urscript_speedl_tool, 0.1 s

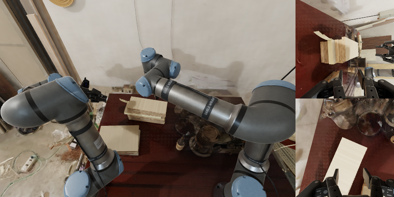R 45 647 605, 15 98 9, 22 6 -97, 56. L -303 712 632, 93 38 -3, 37 -92 -11, 37. Camera 923, -1 75 66, 100 1 0

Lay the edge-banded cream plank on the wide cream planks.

speedl(in_tool([-0.241, -0.069, 0.061, -0.14, -0.07, 0.47]), a=5) # right
rq_move(93) # right
speedl(in_tool([0.057, -0.137, 0.093, -0.53, -0.14, -0.11]), a=5) # left
rq_move(147) # left
